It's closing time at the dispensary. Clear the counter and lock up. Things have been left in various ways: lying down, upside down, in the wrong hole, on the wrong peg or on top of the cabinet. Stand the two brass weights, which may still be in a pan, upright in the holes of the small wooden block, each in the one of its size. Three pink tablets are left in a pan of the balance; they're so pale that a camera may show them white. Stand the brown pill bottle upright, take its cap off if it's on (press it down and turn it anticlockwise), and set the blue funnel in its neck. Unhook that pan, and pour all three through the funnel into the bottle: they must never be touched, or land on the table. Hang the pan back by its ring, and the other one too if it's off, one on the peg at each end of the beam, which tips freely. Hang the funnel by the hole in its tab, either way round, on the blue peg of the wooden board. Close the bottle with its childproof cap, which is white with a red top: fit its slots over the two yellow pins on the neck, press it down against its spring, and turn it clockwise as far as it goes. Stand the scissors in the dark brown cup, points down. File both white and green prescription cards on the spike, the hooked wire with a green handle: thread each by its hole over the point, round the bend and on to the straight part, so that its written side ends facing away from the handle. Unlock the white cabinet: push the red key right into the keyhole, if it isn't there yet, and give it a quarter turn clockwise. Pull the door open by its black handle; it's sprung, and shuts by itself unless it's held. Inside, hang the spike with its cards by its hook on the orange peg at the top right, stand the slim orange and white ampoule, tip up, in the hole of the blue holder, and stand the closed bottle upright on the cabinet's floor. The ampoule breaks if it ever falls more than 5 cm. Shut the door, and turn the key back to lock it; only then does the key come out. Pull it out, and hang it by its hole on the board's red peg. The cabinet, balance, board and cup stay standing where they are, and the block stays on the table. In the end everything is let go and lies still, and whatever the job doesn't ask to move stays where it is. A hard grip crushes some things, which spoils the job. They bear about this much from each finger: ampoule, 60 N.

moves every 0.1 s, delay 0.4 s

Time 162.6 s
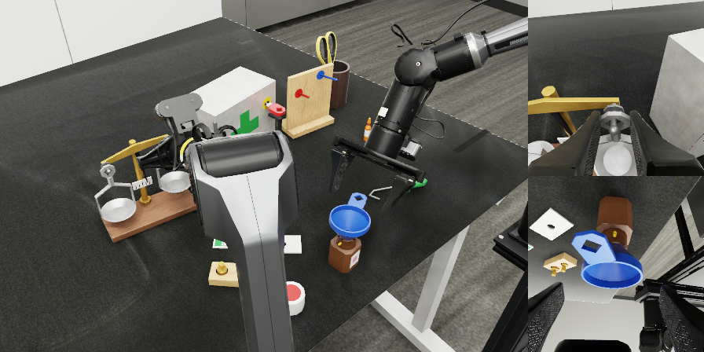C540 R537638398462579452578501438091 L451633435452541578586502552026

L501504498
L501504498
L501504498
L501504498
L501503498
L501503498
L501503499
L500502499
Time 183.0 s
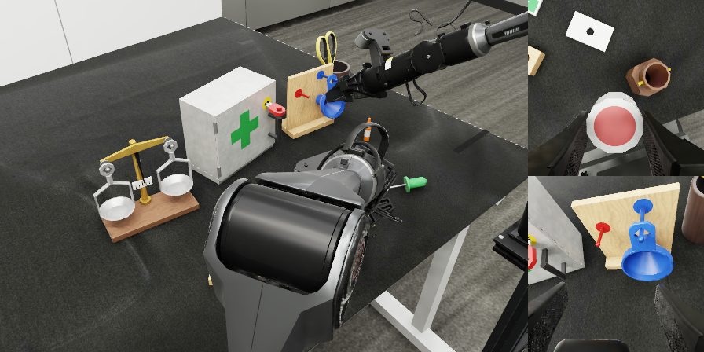C540 R539635481439561551575525561083 L525642380497592540592487538046

R471502481523498506500
R470499482520497505500
R473499484517498504500
R476499487513498503500
R480496491511499503500
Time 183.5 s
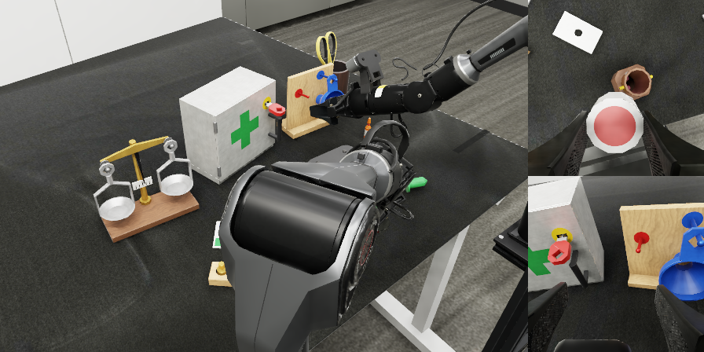C540 R526637473429538560568513572083 L529642382496591541589484542046

R483495496508500503500
R486495499506500502500
R488497501504500502500
R490497501503500502500
R491498500503500502500
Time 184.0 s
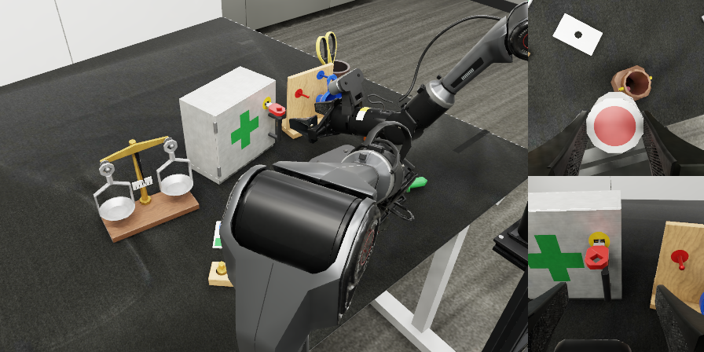C540 R516638467425525562564502577083 L529642383496591542590485542046

R491497500503500501500
R491497500503500501500
R492497500503500501500
R496498499
R498498499
